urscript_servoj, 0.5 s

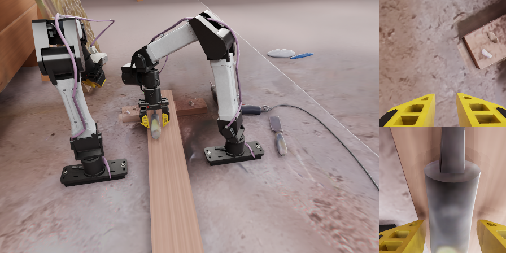R joints 55 102 71 -67 -10 58, 137 20 80, -22 -1 -98, -5 -100 2, 47. L joints 4 83 69 -58 10 27, 315 221 169, 32 -16 -93, -43 -90 1, 20. Camera -666 57 632, 80 -16 -58, -20 -98 0
servoj([0.9639, 1.7743, 1.2413, -1.1679, -0.1798, 1.0067]) # right
rq_move(129) # right
servoj([0.0684, 1.4477, 1.2107, -1.0146, 0.1799, 0.4778]) # left
rq_move(201) # left

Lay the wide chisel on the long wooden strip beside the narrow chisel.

servoj([0.9328, 1.7040, 1.3940, -1.3763, -0.1669, 0.9747]) # right
rq_move(125) # right
servoj([0.0684, 1.4477, 1.2084, -1.0146, 0.1799, 0.4778]) # left
rq_move(198) # left
